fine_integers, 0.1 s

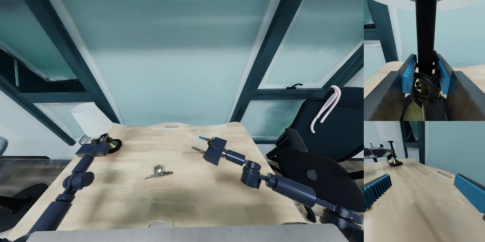R 546 -99 155, 56 81 -14, 82 -57 -1, 91. L 644 561 138, 100 1 0, 1 -100 0, 26. Base. Camera 147 0 695, 75 0 -66, -2 -100 -2
54601,-9896,15502,-17775,-9190,-15316,9059,64388,56133,13799,-22218,-175,-22118,2562,0,0,0

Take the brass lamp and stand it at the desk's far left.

54609,-9903,15491,-17777,-9194,-15317,9157,64395,56159,13793,-22214,-181,-22129,0,-7,3,-7
